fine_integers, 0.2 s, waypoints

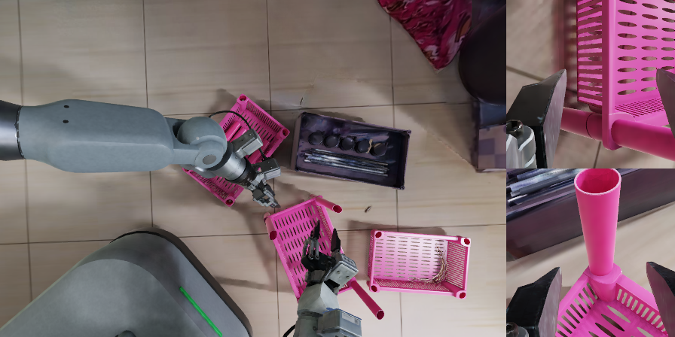R 407 -45 211, 64 26 -73, 36 -93 -1, 45. L 356 73 119, 11 -73 -67, -22 -67 70, 44. Camera 366 187 750, 0 -1 -100, 76 -65 0
40707,-4514,21094,-27442,-5098,-10896,4451,35617,7299,11910,23072,-2049,2409,4390

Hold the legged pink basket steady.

done
